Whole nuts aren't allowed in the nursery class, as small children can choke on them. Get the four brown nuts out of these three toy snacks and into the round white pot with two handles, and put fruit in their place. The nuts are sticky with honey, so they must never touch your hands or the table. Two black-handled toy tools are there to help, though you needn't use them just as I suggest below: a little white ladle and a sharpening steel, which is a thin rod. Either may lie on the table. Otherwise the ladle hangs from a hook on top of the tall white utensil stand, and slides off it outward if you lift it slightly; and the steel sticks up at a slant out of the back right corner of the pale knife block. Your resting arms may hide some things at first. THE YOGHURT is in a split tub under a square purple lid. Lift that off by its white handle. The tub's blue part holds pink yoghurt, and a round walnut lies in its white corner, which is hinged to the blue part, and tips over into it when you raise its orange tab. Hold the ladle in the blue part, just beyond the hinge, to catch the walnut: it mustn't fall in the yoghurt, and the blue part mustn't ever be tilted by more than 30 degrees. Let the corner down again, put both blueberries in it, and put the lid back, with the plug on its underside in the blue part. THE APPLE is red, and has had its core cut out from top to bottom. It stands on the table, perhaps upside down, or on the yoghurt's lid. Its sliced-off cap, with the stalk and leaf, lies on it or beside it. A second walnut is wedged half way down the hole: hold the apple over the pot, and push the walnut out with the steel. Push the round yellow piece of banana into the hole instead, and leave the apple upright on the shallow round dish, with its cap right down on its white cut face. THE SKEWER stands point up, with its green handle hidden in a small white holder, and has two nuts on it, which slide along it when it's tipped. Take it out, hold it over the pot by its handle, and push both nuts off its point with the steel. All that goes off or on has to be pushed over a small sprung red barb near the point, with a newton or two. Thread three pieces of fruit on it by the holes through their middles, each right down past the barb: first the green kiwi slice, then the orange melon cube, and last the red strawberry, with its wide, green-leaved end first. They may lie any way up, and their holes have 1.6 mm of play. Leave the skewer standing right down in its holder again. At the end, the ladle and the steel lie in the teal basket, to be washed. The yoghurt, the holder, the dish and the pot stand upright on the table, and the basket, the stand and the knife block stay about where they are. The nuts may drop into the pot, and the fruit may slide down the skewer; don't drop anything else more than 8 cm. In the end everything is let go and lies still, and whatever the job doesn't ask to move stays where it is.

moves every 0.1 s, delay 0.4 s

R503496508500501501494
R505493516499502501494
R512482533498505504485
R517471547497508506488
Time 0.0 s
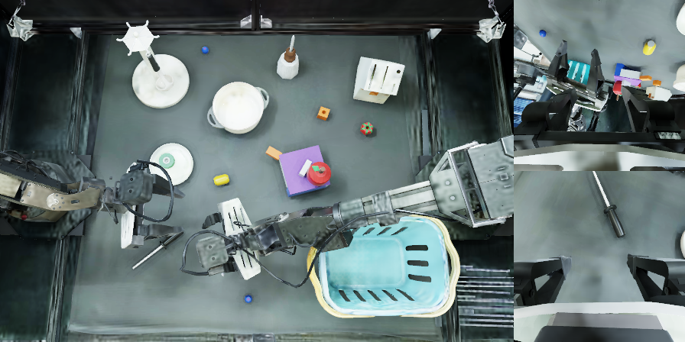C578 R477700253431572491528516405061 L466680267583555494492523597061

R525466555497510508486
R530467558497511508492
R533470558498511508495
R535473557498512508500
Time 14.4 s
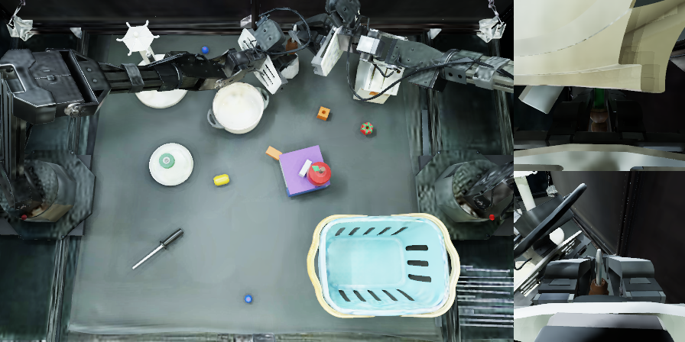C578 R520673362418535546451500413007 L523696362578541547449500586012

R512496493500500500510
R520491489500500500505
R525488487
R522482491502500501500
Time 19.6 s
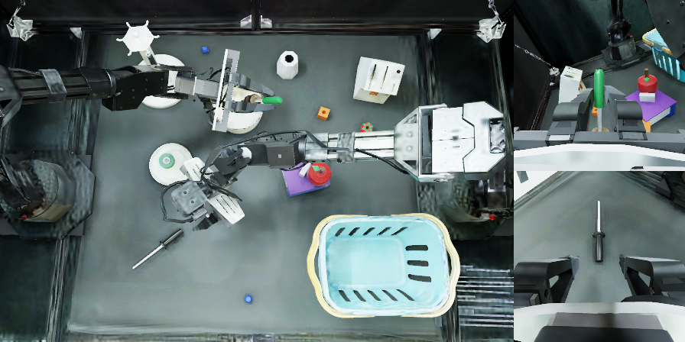C578 R466694264440563452563501422043 L510667320598519490484530406012

R502501496 L500503500
R501500496 L500503500
R501500497 L500502500
hold
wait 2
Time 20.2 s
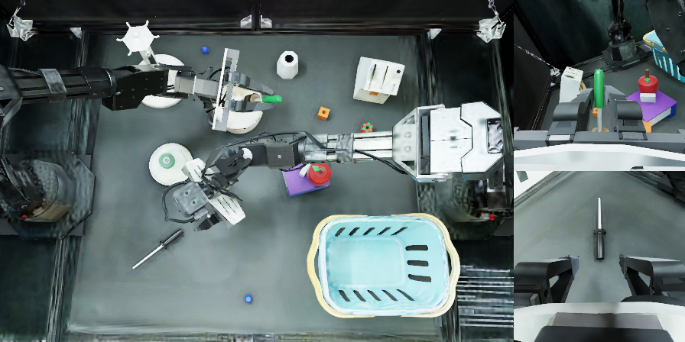C578 R466696264440563452563500422043 L510667320598519490485530406012

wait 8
R494502497
R488504495
R479507488
R472508482
R472508480
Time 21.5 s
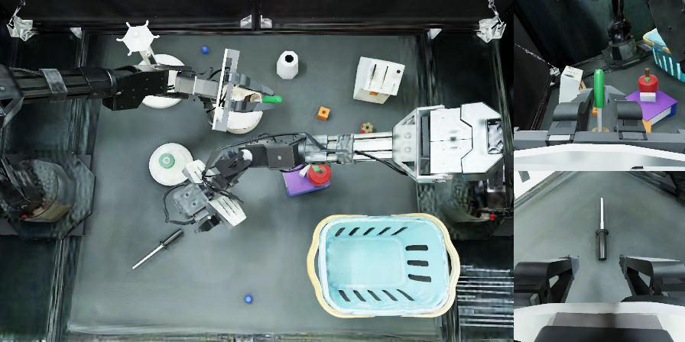C578 R467696263440564451563500423043 L510667320598519490484529406012

R475507482
R480507487
R485510491500499501500
R490512496
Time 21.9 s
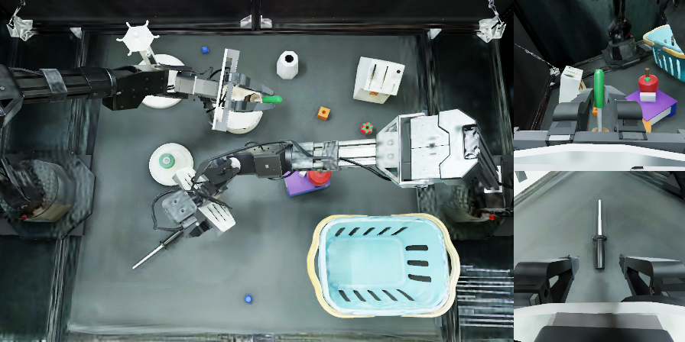C578 R460700260441564451563499423043 L510667320598519490484529406012

R493512498
R495510499
R496507499
R496506499
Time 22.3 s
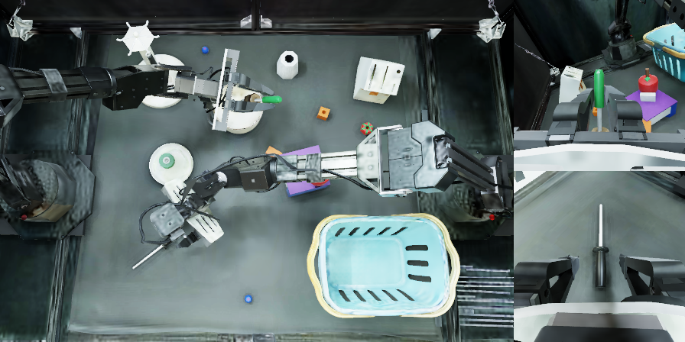C578 R455705255442564450564499423043 L510667320598519490484529406012

R496505499
R497506499
R497502499
R497503499
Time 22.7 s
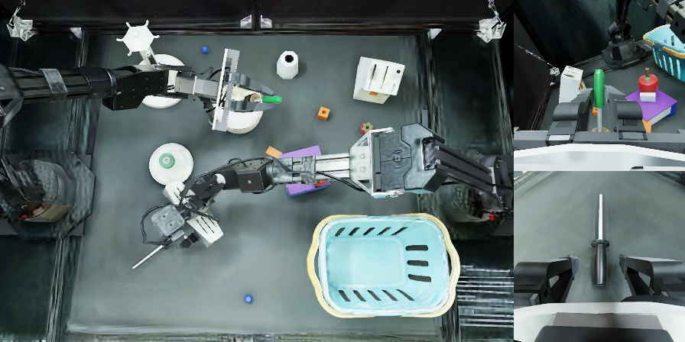C578 R455709255442564450565499424043 L510667320598519490484529406012

R497503499
R497502499
R497500499
R497499499
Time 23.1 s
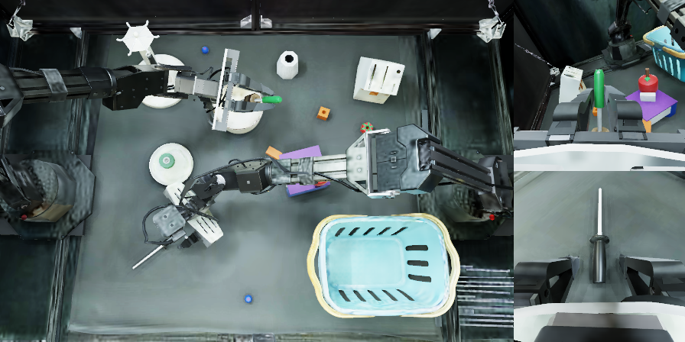C578 R455712255442564450564499423043 L510667320598519490484529406012

R498500499
R498500499
R498499499
hold
